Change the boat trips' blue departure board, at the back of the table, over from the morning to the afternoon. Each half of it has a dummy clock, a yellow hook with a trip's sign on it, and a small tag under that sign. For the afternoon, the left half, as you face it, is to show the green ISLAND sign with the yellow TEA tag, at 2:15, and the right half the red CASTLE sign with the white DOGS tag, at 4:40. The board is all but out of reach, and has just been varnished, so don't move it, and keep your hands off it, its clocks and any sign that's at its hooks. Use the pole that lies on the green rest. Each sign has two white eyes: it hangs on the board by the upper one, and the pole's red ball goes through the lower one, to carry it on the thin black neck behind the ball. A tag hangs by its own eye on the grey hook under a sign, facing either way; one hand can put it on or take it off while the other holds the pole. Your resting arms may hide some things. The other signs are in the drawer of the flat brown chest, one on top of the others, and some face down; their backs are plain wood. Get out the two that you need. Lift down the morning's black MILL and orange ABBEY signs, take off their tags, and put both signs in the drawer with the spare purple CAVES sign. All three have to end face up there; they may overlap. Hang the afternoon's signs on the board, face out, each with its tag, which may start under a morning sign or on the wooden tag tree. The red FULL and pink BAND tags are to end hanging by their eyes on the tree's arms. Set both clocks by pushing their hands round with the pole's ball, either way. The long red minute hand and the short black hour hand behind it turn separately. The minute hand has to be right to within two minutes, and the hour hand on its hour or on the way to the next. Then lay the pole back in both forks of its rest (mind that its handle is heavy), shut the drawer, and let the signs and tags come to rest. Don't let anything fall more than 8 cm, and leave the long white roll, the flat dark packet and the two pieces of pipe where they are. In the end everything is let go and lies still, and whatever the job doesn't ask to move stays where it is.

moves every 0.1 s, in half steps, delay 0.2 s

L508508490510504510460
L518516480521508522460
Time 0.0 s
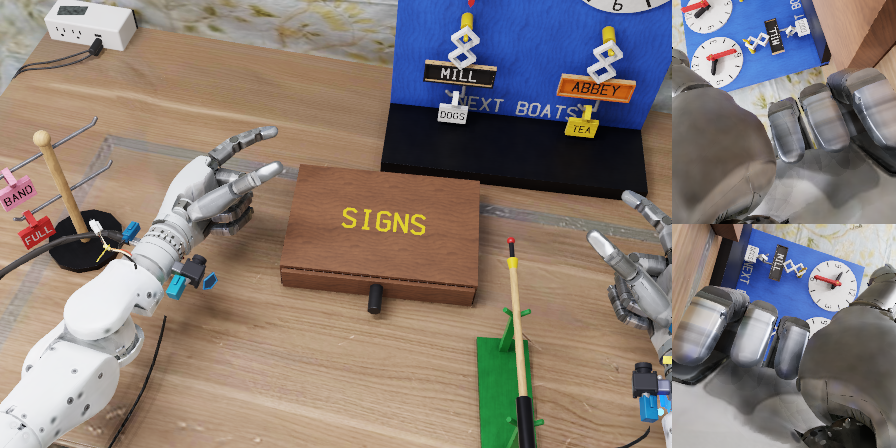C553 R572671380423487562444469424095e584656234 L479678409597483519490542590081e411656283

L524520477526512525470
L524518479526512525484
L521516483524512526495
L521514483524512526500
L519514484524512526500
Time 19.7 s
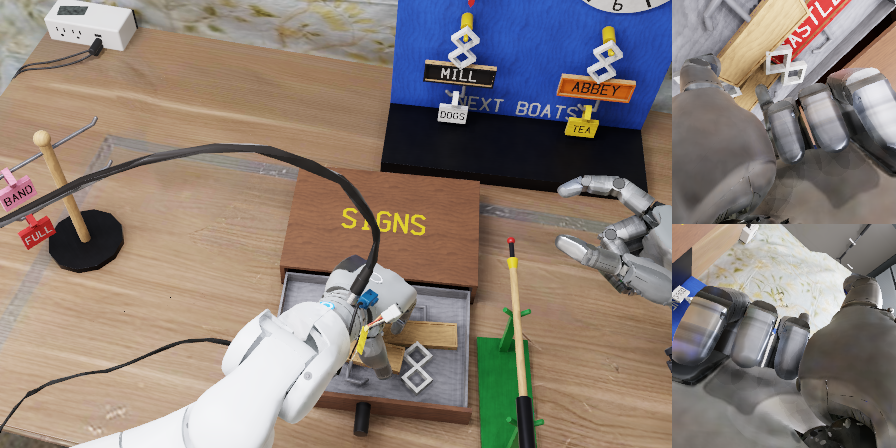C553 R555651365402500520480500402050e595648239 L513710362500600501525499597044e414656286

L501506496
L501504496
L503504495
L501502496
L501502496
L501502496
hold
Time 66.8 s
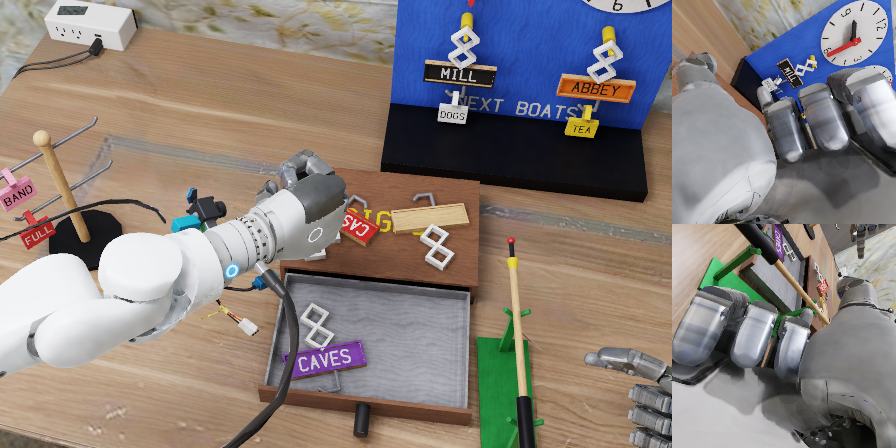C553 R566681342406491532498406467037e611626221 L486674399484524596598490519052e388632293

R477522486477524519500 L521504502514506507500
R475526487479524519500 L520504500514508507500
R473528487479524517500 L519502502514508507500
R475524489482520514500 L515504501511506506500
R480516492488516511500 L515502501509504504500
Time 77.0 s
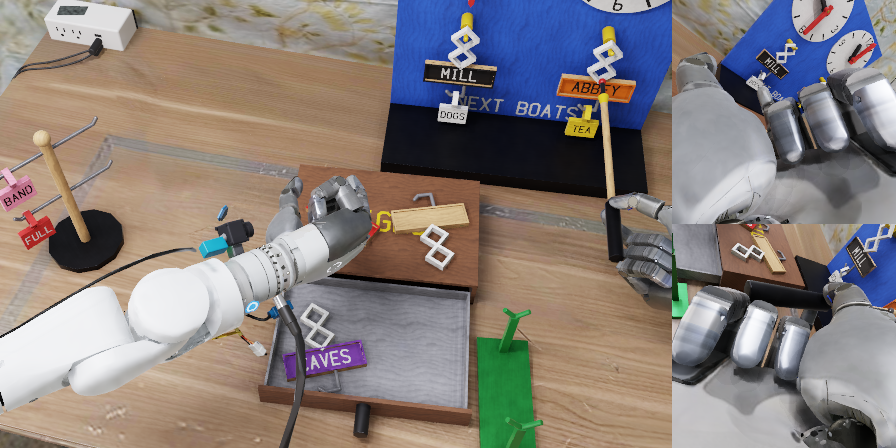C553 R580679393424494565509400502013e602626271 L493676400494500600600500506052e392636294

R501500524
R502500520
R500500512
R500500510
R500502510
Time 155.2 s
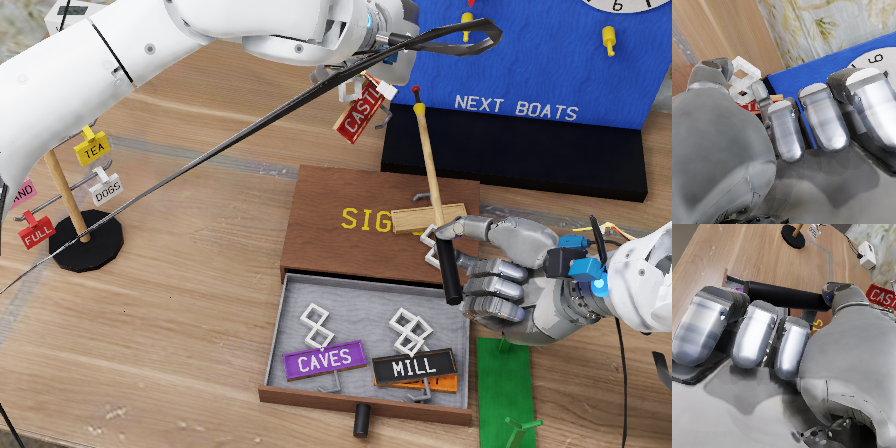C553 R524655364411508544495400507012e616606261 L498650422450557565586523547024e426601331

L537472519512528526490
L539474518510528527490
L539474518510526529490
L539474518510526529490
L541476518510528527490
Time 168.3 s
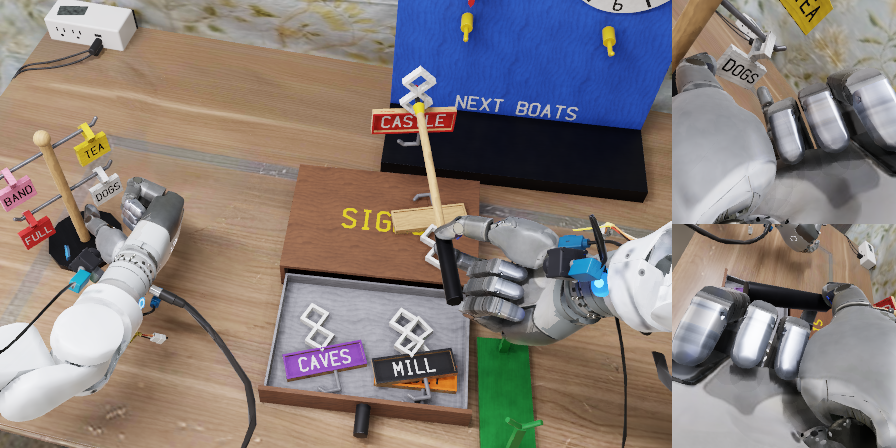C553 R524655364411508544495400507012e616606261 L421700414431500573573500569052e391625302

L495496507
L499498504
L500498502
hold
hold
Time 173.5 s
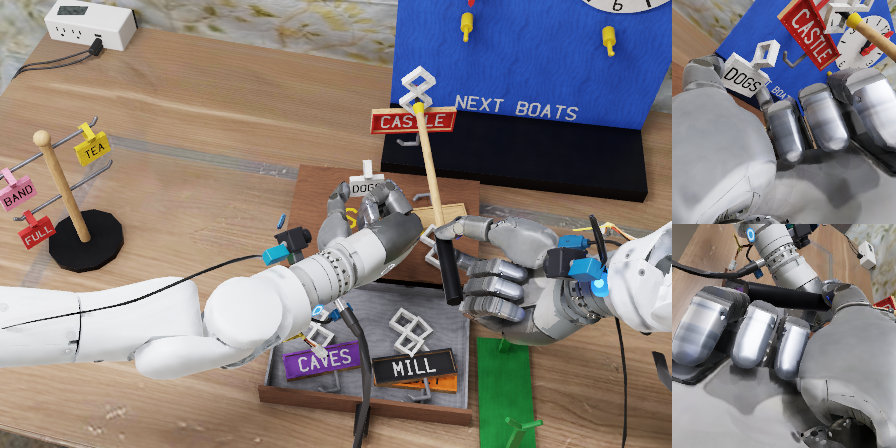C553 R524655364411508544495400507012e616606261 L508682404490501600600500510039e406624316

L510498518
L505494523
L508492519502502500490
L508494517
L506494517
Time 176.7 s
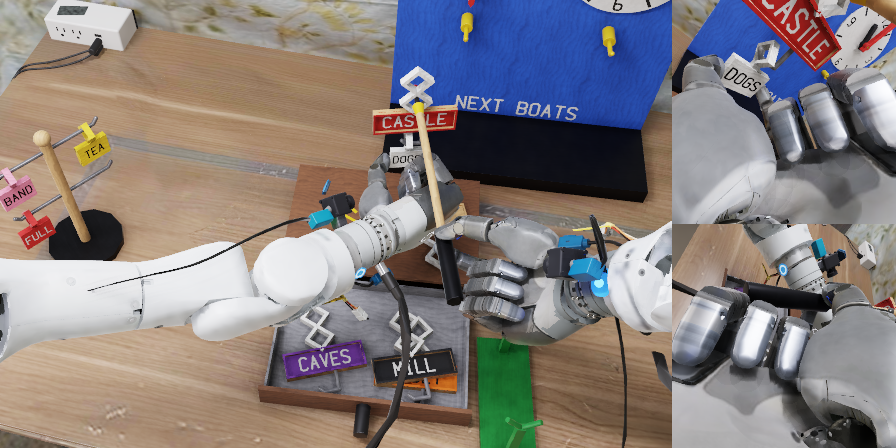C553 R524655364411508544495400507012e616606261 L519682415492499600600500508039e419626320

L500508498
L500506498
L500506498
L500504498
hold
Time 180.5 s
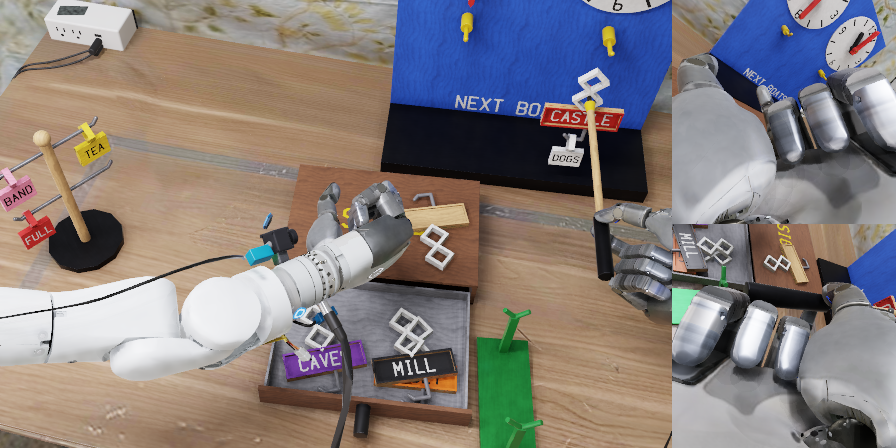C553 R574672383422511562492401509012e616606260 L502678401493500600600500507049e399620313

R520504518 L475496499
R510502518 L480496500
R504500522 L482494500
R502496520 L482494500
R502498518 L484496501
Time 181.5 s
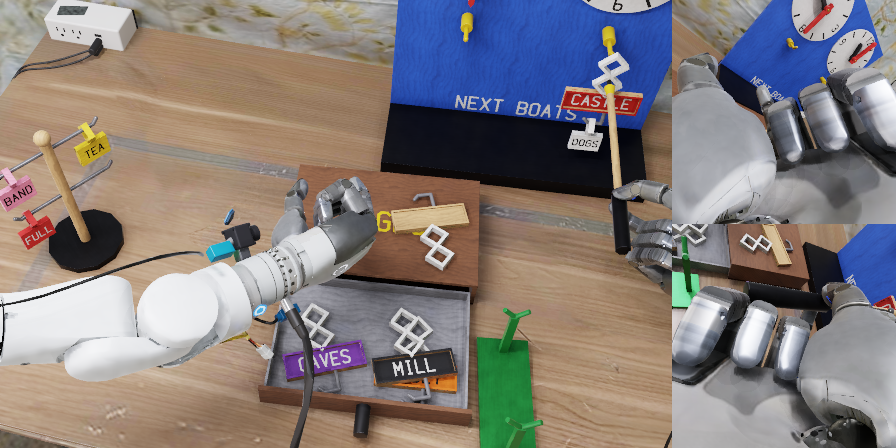C553 R579673391423512563492401509012e612609268 L494676400494500600600500506049e393617310

hold
hold
L496500501
L496500501
hold
hold
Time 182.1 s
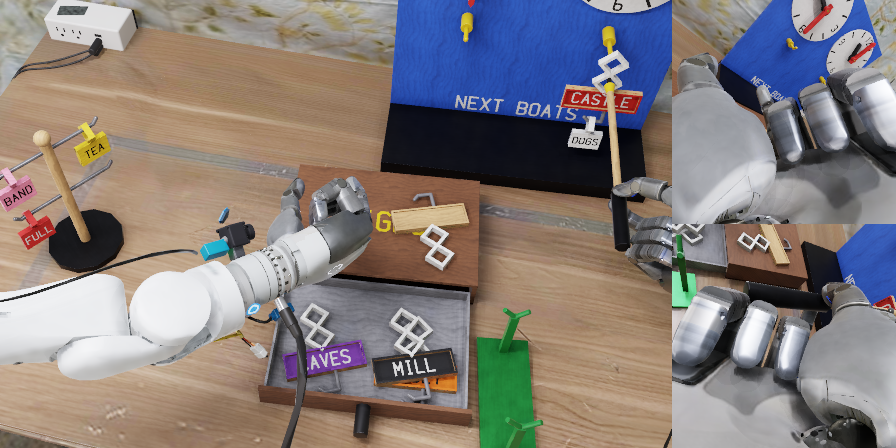C553 R579672392423511563493401509012e612609270 L493676400494500600600500506049e392616310

hold
R502500508
R501500516
R502500520
R502500520
R504504520
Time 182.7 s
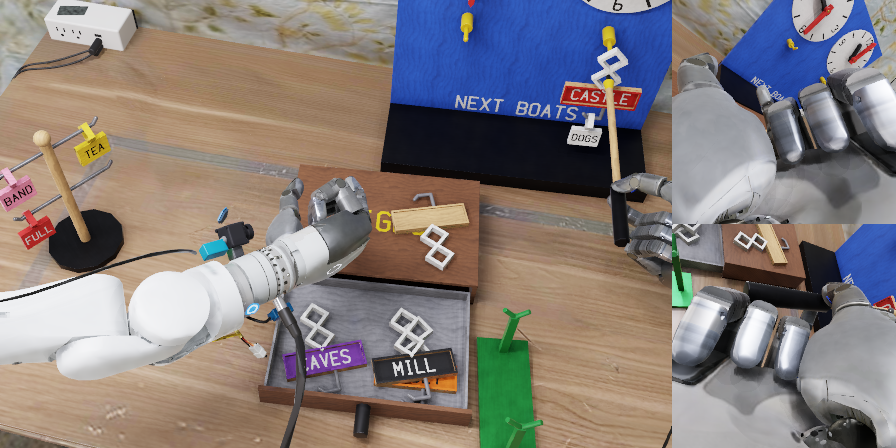C553 R579672395423511563493401509012e610609272 L493676400494500600600500506049e392616309

R502506520
R503508522
R503506522
R504504520
R503504516
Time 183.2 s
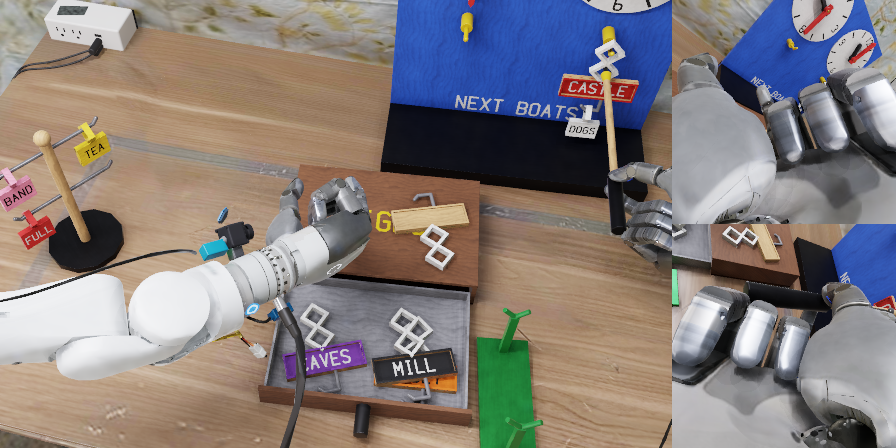C553 R580674400423511563493401509012e607609278 L493676400494500600600500506049e392616309

R502510508
R500514502
R502512500
R502514500
R500518500
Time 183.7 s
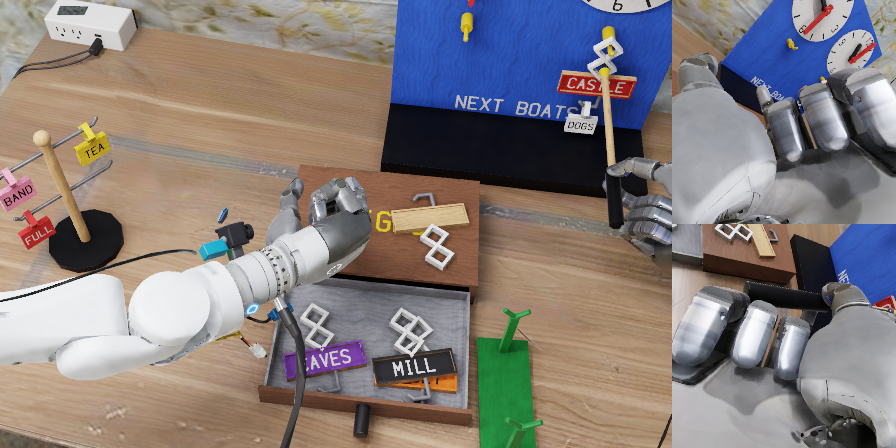C553 R580675402423511563493401509012e605609281 L493676400494500600600500506050e392616309

R500516498
R500510498
R502506498
R500504498
R500504498
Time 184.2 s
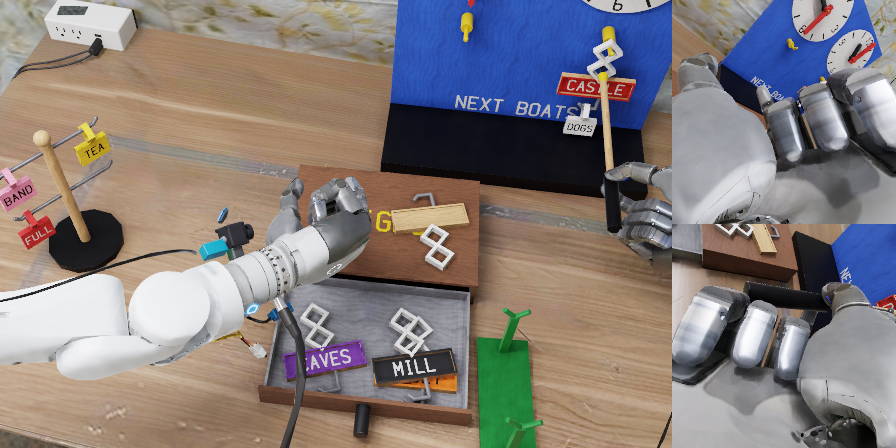C553 R580677402423511563493401509012e604610281 L493676400494500600600500506050e392616309

R502504498
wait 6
R499502496
R499504494
R497504486
R496500478
R497500474
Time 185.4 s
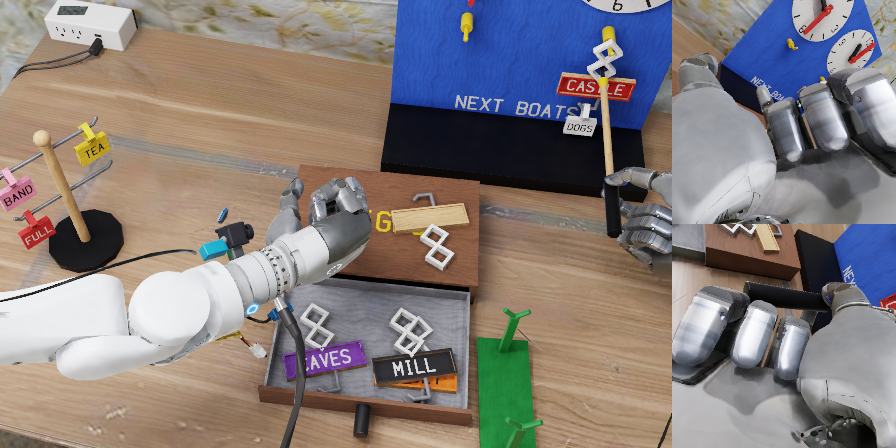C553 R580678400423511563493401509012e605610279 L493676400494500600600500506050e392616309

R495500475
R495498485
R496498489
R498496488
R497498486
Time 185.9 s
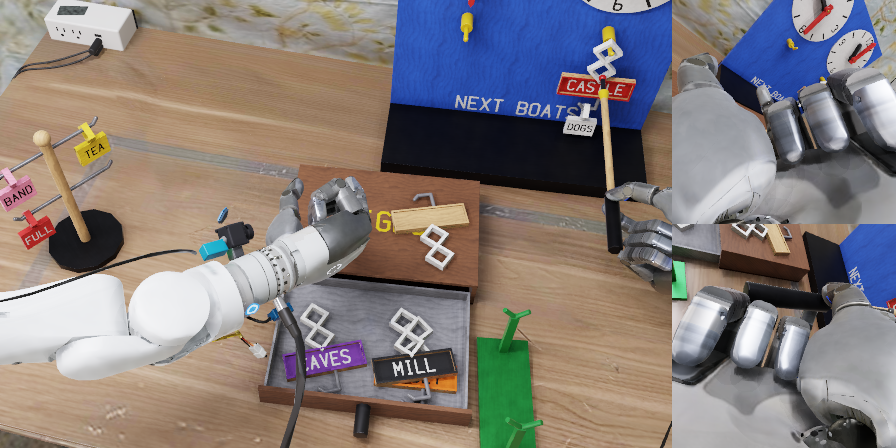C553 R579679395423511563493401509012e609611273 L493676400494500600600500506050e392616309

R497500486
R497498486
R497498486
R498498492
hold
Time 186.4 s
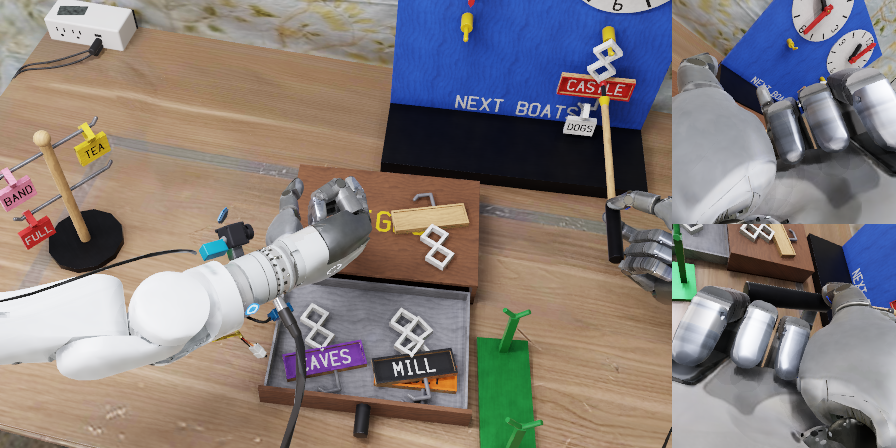C553 R579679391423512563493401509012e611611270 L493676400494500600600500506050e392616309

hold
R498496502
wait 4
L512506498487494495489
L522510497475490487489
L536504495472490481500
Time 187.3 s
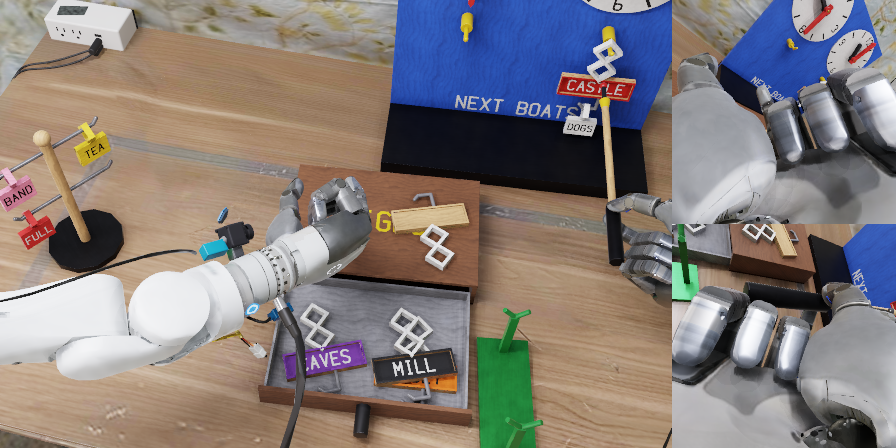C553 R579678391423511563493401509012e611611269 L493678400491507599600498509043e393616310

L536504497470488482500
L534506495470488484500
L536504497472490483500
L534504497472490483500
L534506497472488483500
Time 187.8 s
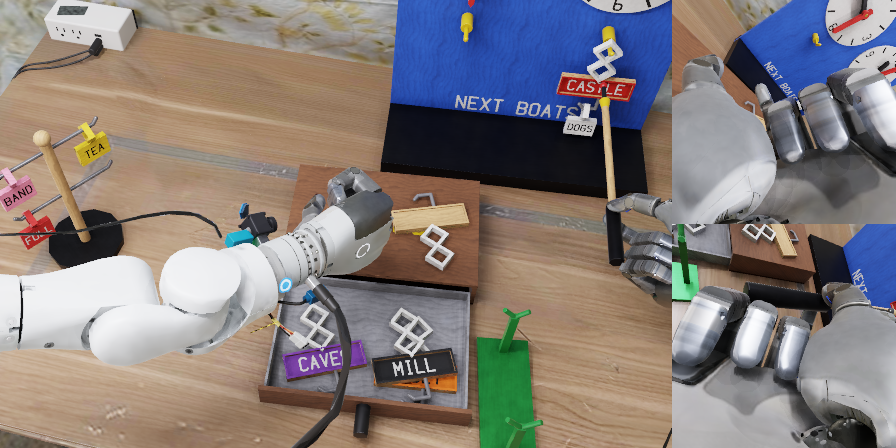C553 R579678391423511563493401509012e611611269 L501681398483536592597487523041e397617313

L533506499472488483500
L532506497470488482500
L530506498470488484500
L533506499472490483500
L533508499472488483500
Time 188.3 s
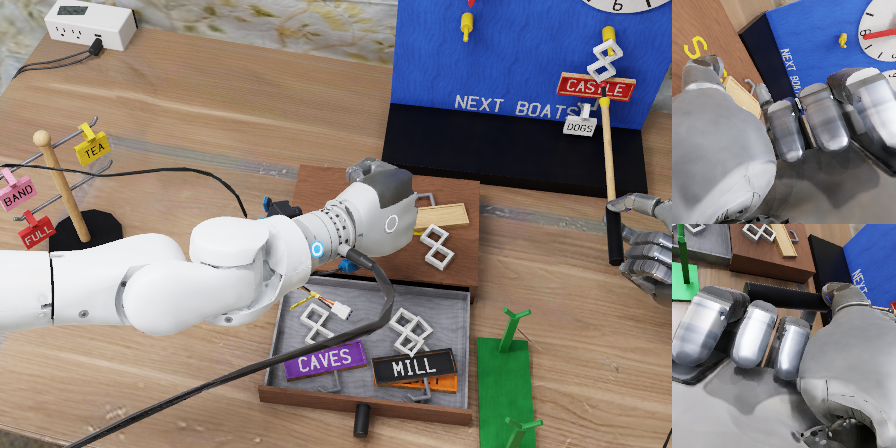C553 R579678391423511563493401509012e611611269 L508684397481562576591481538041e402617317

L531508500470488484500
L532510495470488482500
L532510497470488482500
L532512495470488484500
L532512495470488484500
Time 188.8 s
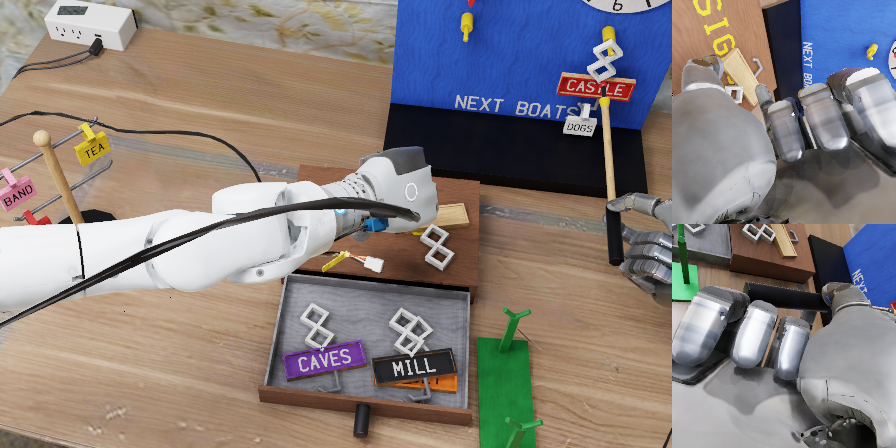C553 R579678391423511563493401509012e611611269 L515687396485583554582481553041e408619319

L530512496470488482500
L530512496470488482500
L530512496470488484500
L532514495470488484500
L530514496470488482500
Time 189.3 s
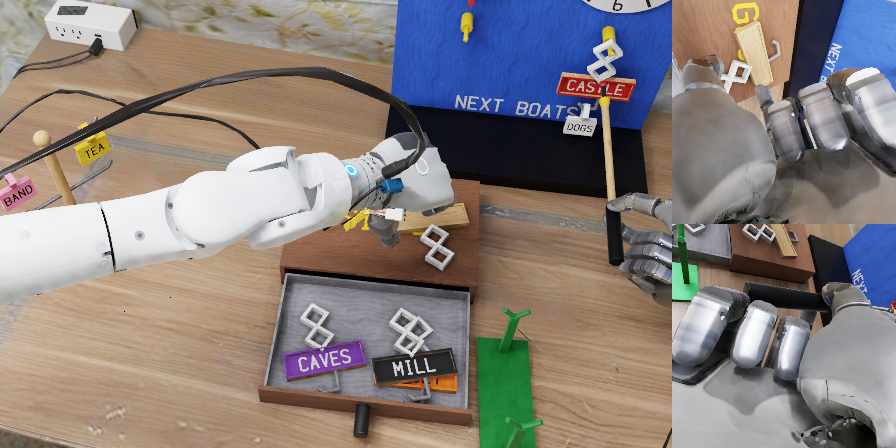C553 R579678391423511563493401509012e611611269 L521690395493595530574485566041e414620321

L530514496470488482500
L528512496472490485500
L526510497475492487500
L520510496480492490500
L512506498489494494500
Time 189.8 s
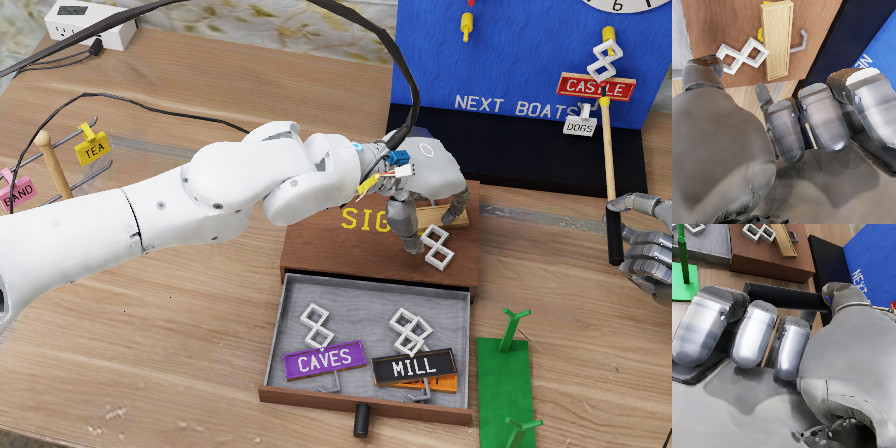C553 R579678391423511563493401509012e611611269 L528693394505600503565494576041e420623322

L513506495491496494500
L515506495486496491500
L515508495484494491500
L516508497484494491500
L511506496491496494500
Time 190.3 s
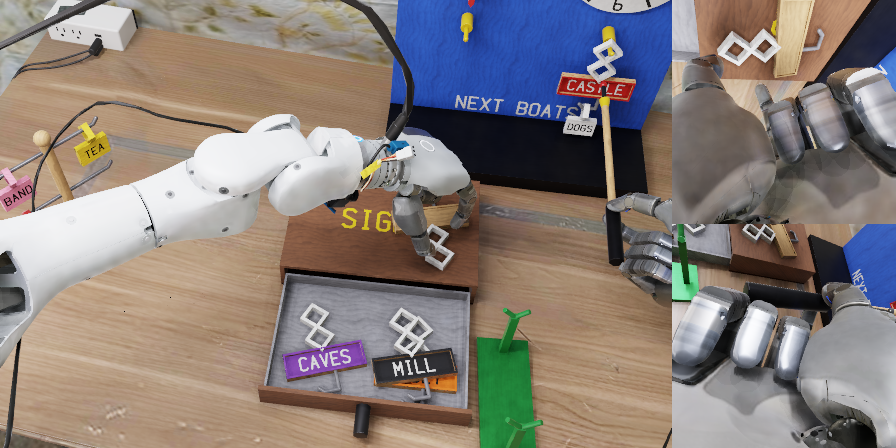C553 R579678391423511563493401509012e611611269 L530694394512599492561499579041e424624322

L506504499
L505502497
L505500497
L504500497
L504500497
L504500497
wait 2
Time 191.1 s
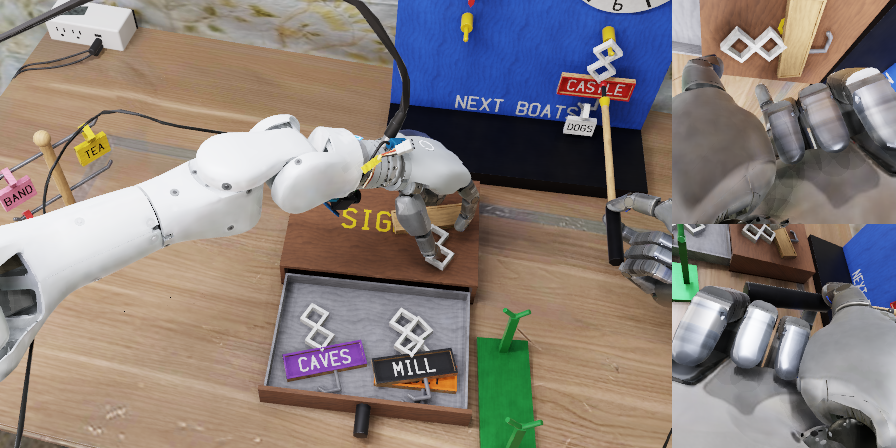C553 R579678391423511563493401509012e611611269 L531695394514599490560500580041e426625322

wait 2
L500514500
L500526502
L496534501
L496530499
L496520499
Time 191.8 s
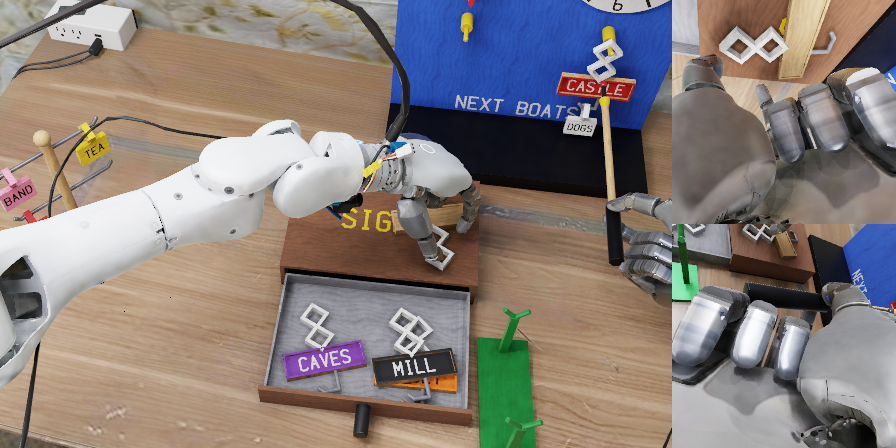C553 R579678391423511563493401509012e611611269 L532699394515598490560499580041e427626322

L498516498
L498518498
L498522498
L498522498
L498518498
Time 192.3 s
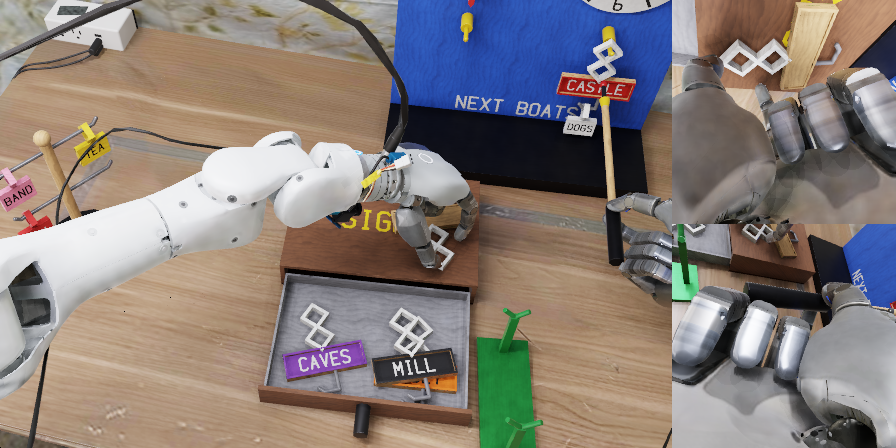C553 R579678391423511563493401509012e611611269 L532702394515598490560499580041e428627322

L497512496
L496506499
L496504499
L498504498
L498504500
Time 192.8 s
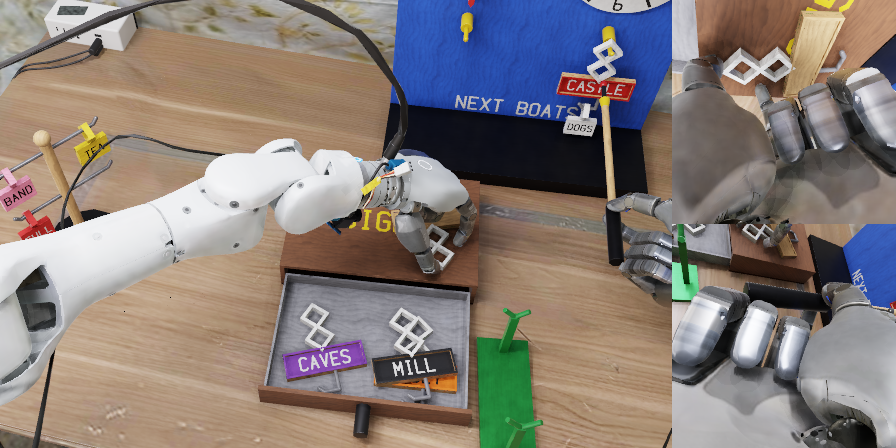C553 R579678391423511563493401509012e611611269 L532704394514598490560500580040e429627321

L498504500
L498502500
hold
hold
L500502500500500500478
L500504500500500500478
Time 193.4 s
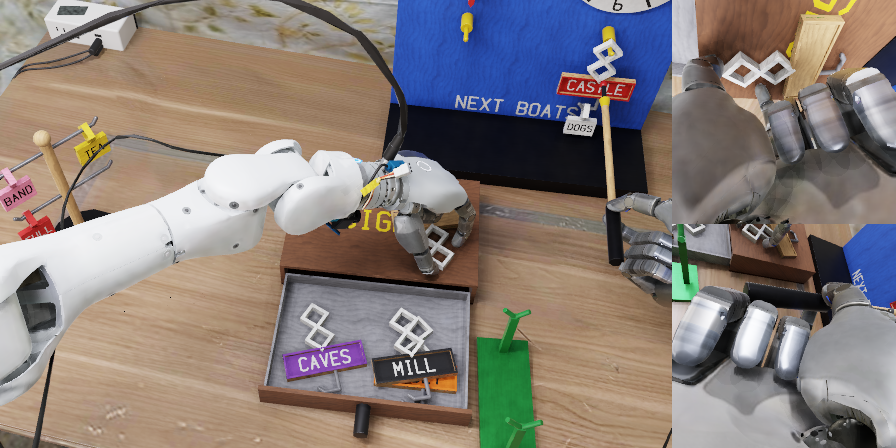C553 R579678391423511563493401509012e611611269 L531704394514599490560500580040e429627321

L500504500500500500494
hold
hold
hold
L498502498500500500507
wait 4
R492496491504492499490 L498488500498500500490
R487490484508484498490 L498474500
R488490480506484501490 L498446502
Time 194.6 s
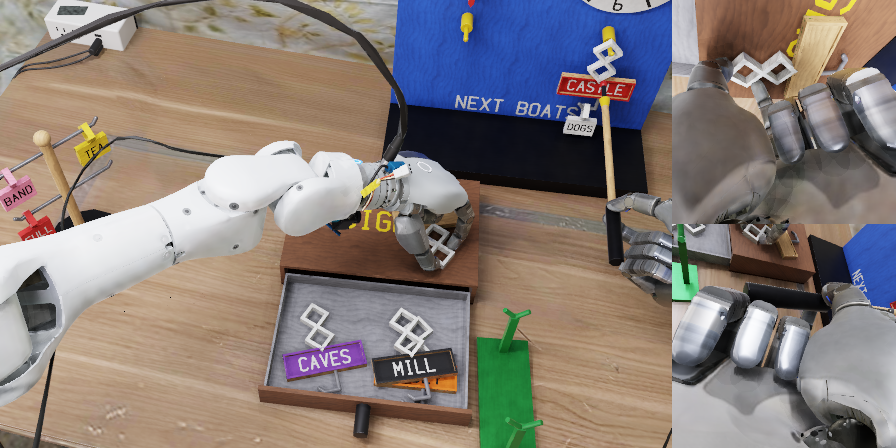C553 R578678391422511561492401507012e611611269 L531704393514598489560500580024e429627322

R490490482506486501490 L502422508
R493494487504490499490 L503428514501498496490
R492494483504488499490 L493442514490494490490
R488490480506484499490 L482448512479490486490
R487490478506482499490 L471450518474486483490
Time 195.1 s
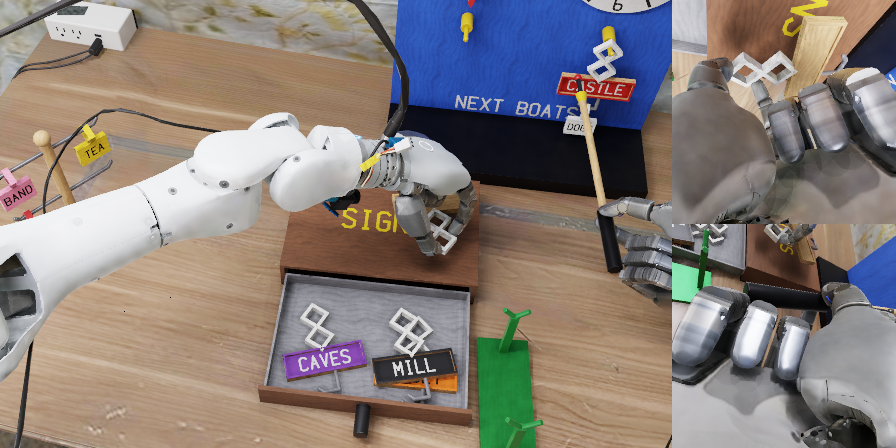C553 R574675386414507550492400500012e612610268 L530692392517597482559505581024e424624322

R485488479504482499490 L469452519472486481490
R485488479504482499490 L467458517470486482490
R486488481504482499490 L468460515470486482490
R485490479502482500490 L468460515470484482490
R485488479502482500490 L468460515470484482490
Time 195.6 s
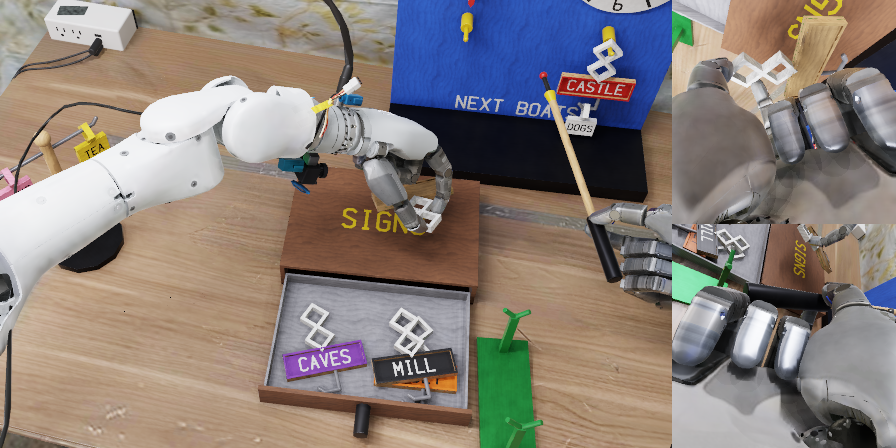C553 R570672382407506536492400494012e613608268 L524683394533586462552518584024e422623322

R483488479502482500490 L468460515468486482490
R483488477502482500490 L468460515468486482490
R481486477502482500490 L473460516470486482490
R479486478500480500490 L472460514470486482490
R479486478500480498490 L472460512470484482490
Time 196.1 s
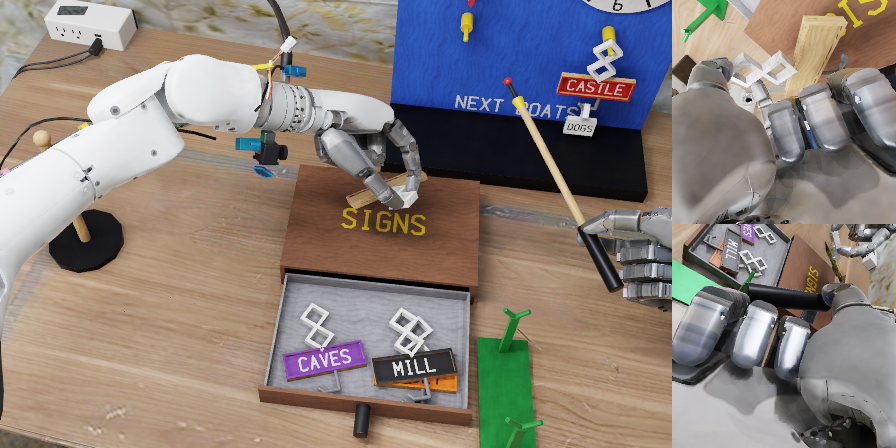C553 R565669376402505521493401491012e612606270 L516674396550566444546535582024e420623322

R481486477500482498490 L472460512470484482490
R481486475498482498490 L468462511470486482490
R476486474498480498490 L468462513468486482490
R477484476498480498490 L468462513468486482490
R478484474496482499490 L468462513470486482490
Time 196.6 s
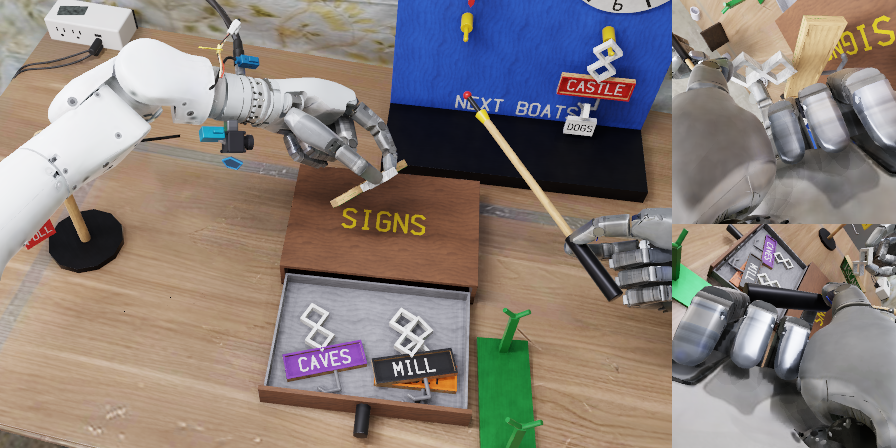C553 R559664369400506501494401491012e611602274 L508665397567536435543553573024e418623321

R476484474493482497490 L468462513470484482490
R476484472493482497490 L468462511468484482490
R474482473493482497490 L469462509468486482490
R475482470493482495490 L469462509470486482490
R473482471493484495490e493464518 L471462508472488483490
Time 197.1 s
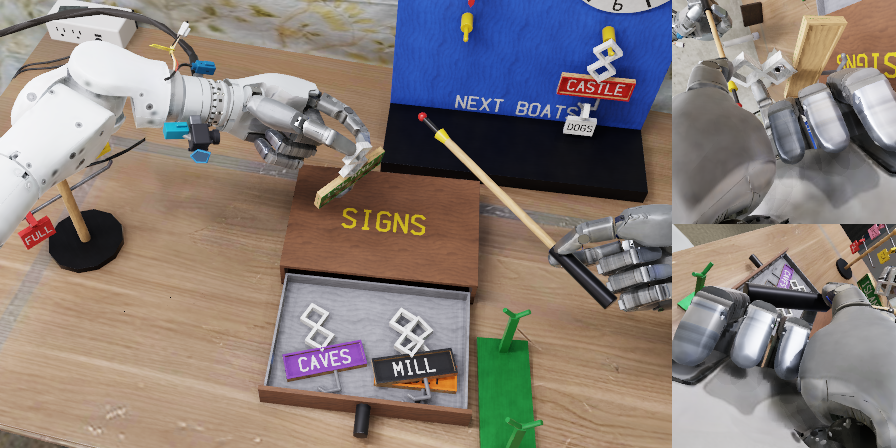C553 R553660362401508485493400495012e610597278 L500656399578505438544566561024e415624319

R476484474493486497490e493464518 L475466505475490487490
R486490481493490497490 L485474505483492489490
R491494486495492497490 L500480498492496493490
R491494488495494497490 L509484492
R492494489495496497490 L512482489
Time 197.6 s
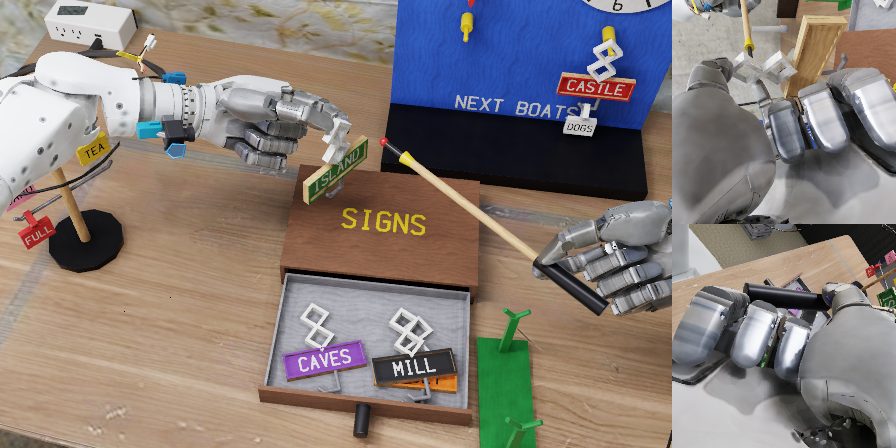C553 R548657357404509474491400499012e609592281 L497651399582489443546572552024e411625317

R492496489498496498490 L509484492500498498490
R494496491498496498490e497478505 L509486494
R494498491496496499490e497474507 L509488494
R498498492 L509486492
R498498492498498498490 L505488495500498498490
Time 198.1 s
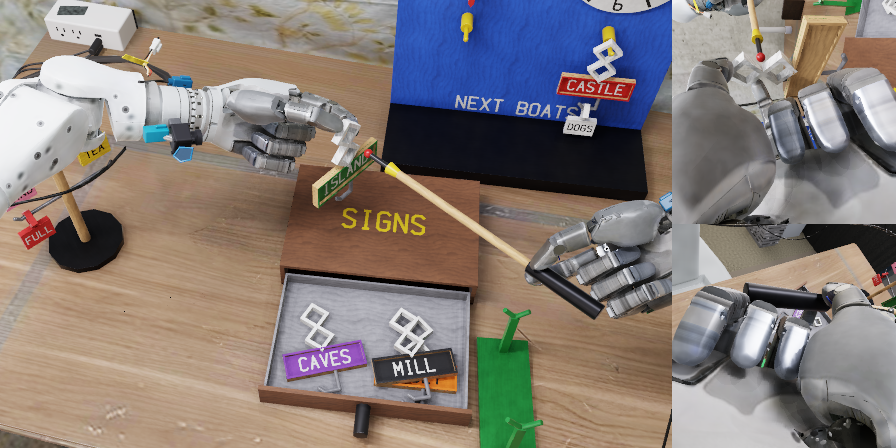C553 R546655355405509471490400502012e608589282 L500649396582488444546572552024e408626315

R501500496 L500492500
L498494502
L499492504
L499492504
L499492504
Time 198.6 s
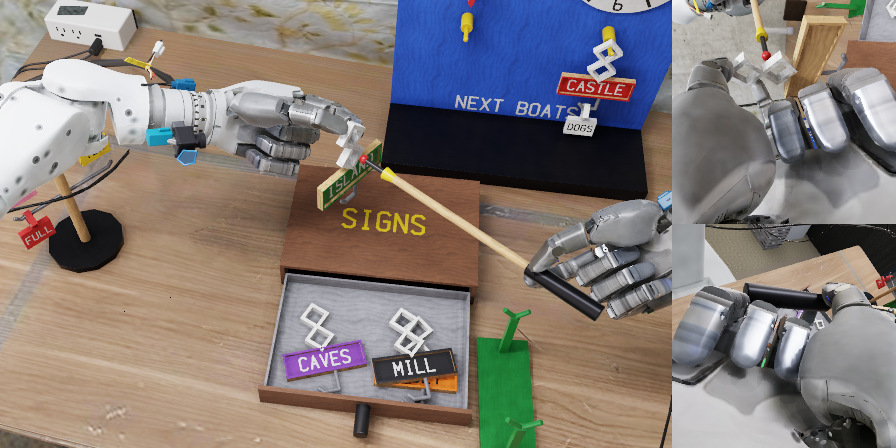C553 R546655354405509470490401502012e607588283 L500648395582487445546572552024e408627315

L501494504
L500496502
L500496502
hold
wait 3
L507496494
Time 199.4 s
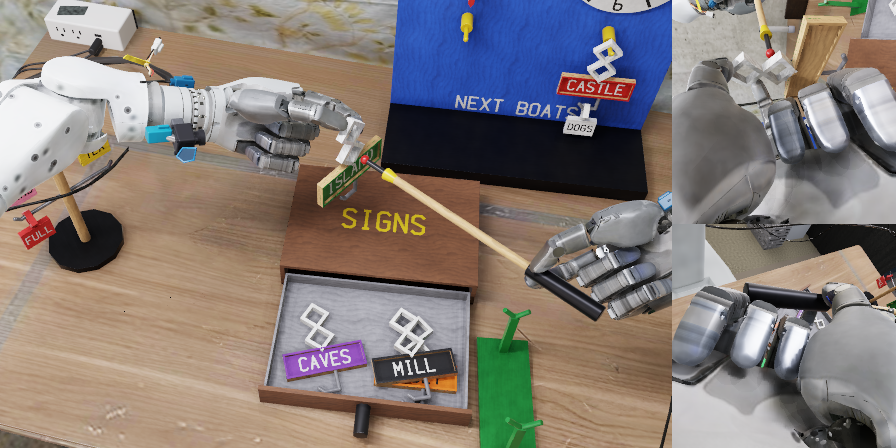C553 R546655354405509470490401502012e607588283 L500648396582487445546571553024e407627314

L514492487502498502490
L520494479
L519502476
L514506481
L511506485
L510504488
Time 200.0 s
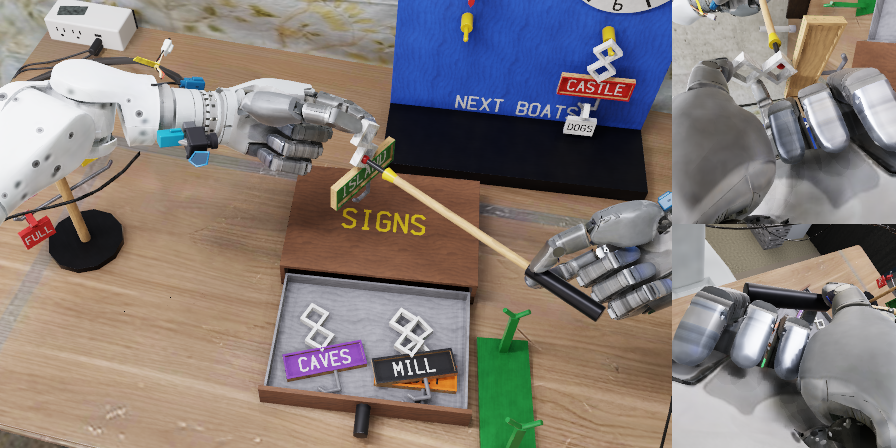C553 R546655354405509470490401502012e607588283 L505646392583488445546571554024e406628312

L512504487
L510504488
L506504491
L501510496
L498516498
